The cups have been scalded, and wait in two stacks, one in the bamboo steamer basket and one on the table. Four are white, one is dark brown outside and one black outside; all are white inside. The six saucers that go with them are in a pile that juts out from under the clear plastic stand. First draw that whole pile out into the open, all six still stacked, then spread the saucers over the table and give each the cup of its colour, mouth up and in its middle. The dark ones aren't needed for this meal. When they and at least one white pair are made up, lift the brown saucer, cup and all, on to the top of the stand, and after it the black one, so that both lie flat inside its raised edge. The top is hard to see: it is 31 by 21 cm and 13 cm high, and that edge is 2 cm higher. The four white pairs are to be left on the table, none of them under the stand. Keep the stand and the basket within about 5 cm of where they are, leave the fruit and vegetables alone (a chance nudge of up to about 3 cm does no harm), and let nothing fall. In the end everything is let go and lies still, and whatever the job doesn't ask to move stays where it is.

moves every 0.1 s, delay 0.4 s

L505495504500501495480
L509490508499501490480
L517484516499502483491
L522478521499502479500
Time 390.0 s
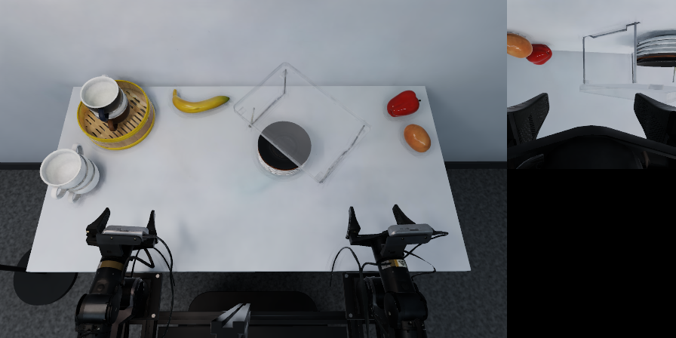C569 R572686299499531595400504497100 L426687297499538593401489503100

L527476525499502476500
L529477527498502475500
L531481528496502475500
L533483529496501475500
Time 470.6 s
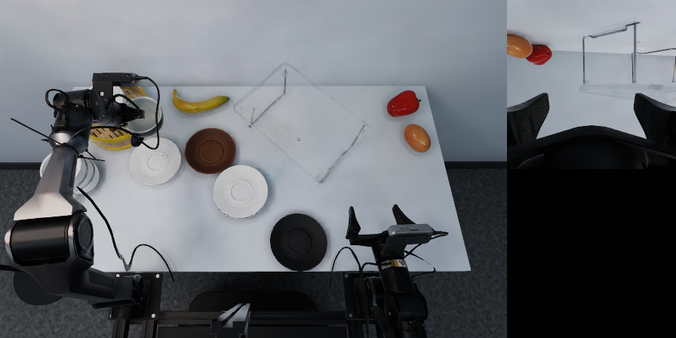C569 R572686298499531595400504497100 L418677356496589545400496500008

L533508485500514500494
L537509483500516501494
L541510481499518500494
L541511481499518500494
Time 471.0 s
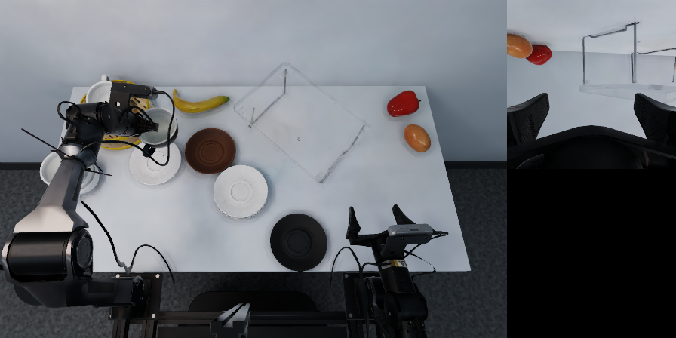C569 R572686298499531595400504497100 L428678351503589545401496514008

L538510482500517500494
L538510481500517500494
L539510480500518500494
L535509482499517500494
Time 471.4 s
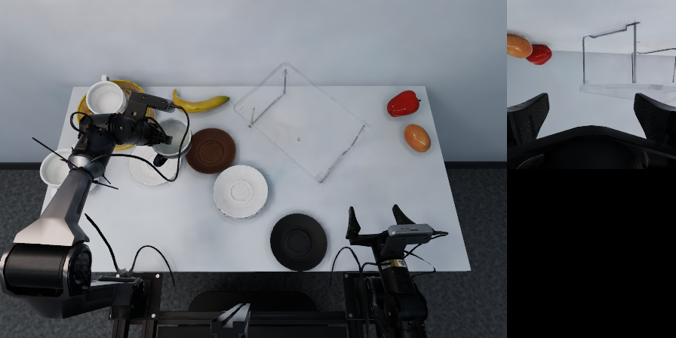C569 R572686298499531595400504497100 L440680344511589544405497531008

L536510482499518500494
L538511480499519500494
L535510481499517500494
L535510480499517500494
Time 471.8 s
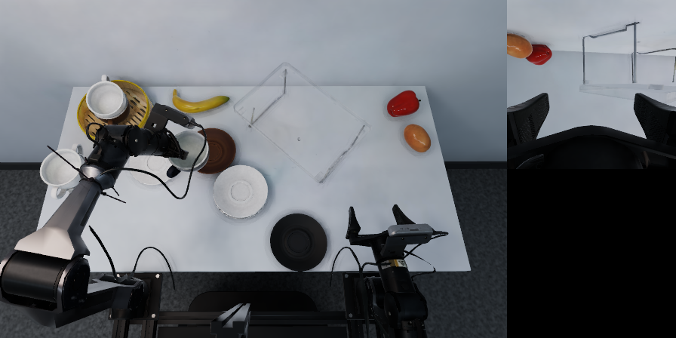C569 R572686298499531595400504497100 L452682338520589541412497548008

L537510480499518501494
L533510482499516501494
L534511480499517501494
L536513479498518500494
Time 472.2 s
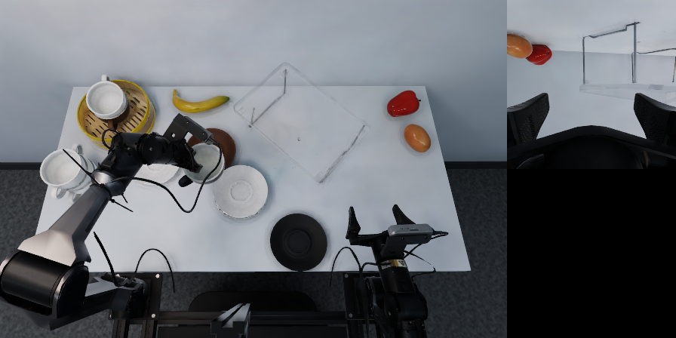C569 R572686298499531595400504497100 L463684333527589536423498563008

L533513480498516501494
L534515479497517501494
L536516479497518501494
L534515481498517501494
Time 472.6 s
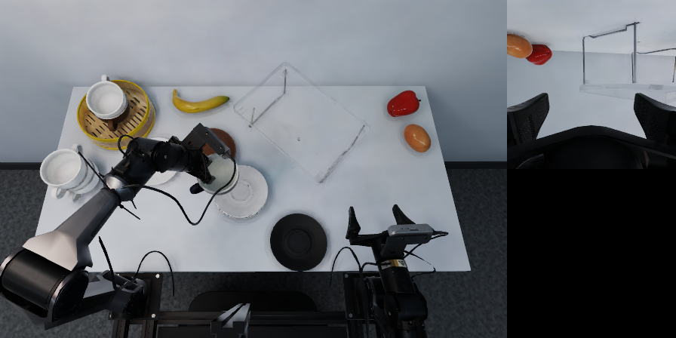C569 R572686298499531595400504497100 L474684327533589531436497576008

L536513481498517501494
L538512480498517501494
L536512481498516501494
L537513479498517501494
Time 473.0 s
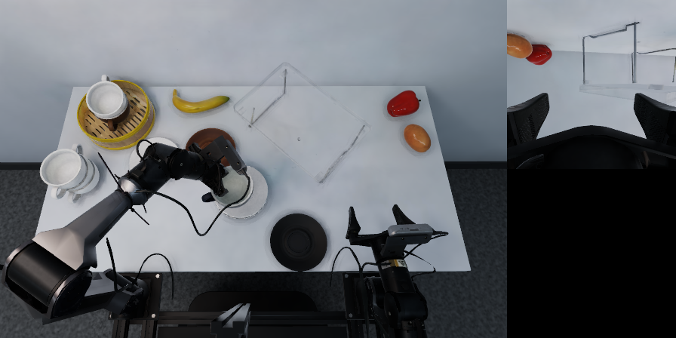C569 R572686298499531595400504497100 L484687320538589523451499587008

L539514477498517502494
L538514477498517502494
L538514476498517502494
L538514476498517502494
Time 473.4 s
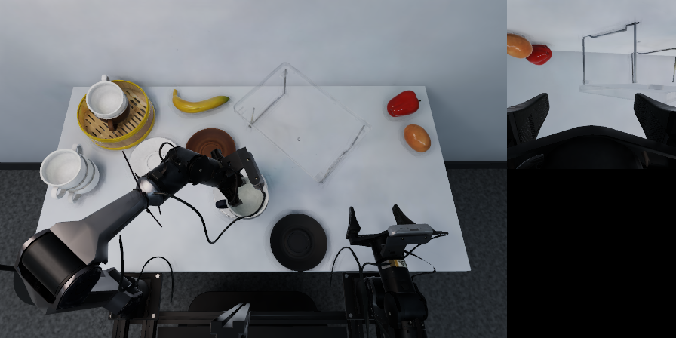C569 R572686298499531595400504497100 L495688315542589516466499594008

L539514474497517502494
L539515473497517503494
L538515472497517503494
L538515471497517503494
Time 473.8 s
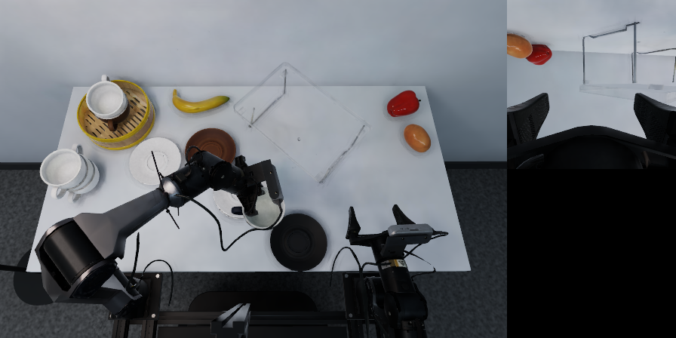C569 R572686298499531595400504497100 L508690309544589509483498599008

L526514478498513503494
L526517478498512503494
L526520478498512503494
L527520478498512503494
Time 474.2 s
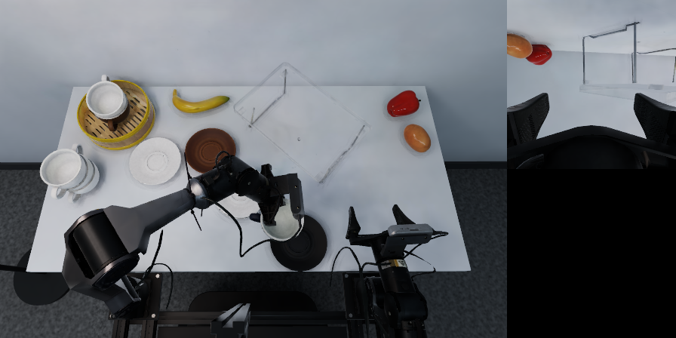C569 R572686298499531595400504497100 L521692302545590501500499600008

L517525483497509503494
L508527487497506503494
L503527491498504502494
L502525493499503502494
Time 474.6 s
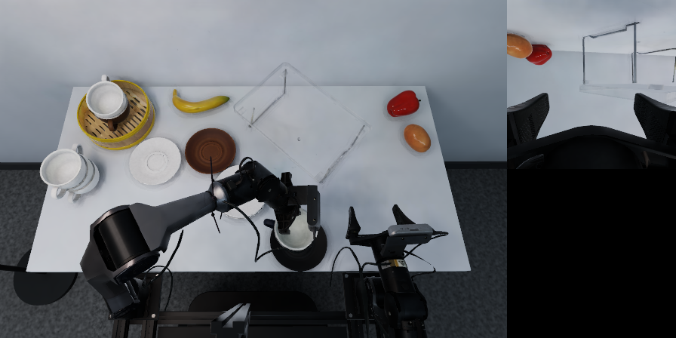C569 R572686298499531595400504497100 L530696297544590496511499599008

L501523493499502502494
L500522492498502502494
L499521492498502502494
L499521492498502503494
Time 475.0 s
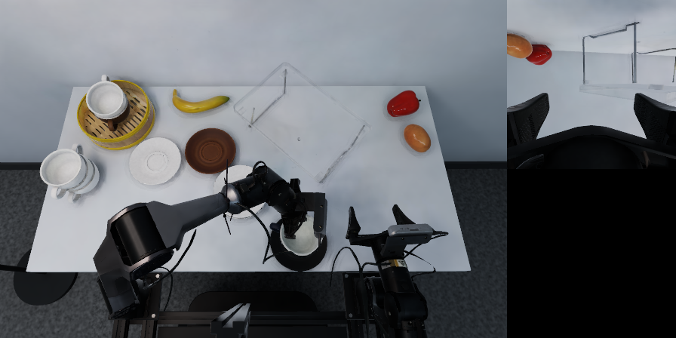C569 R572686298499531595400504497100 L533700296544590494514500599008

L499521493498502503494
L499520493498502503494
L498517492498502503494
L498514492498502502494
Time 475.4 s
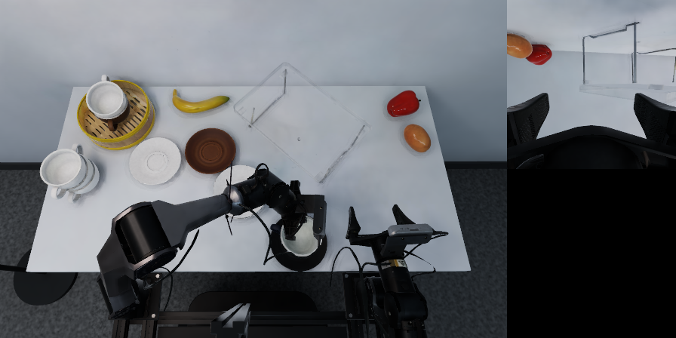C569 R572686298499531595400504497100 L533704296544590494514500599008

L498513492499502502494
L498512492499502502494
L498511492498502503494
L497511492498502503494
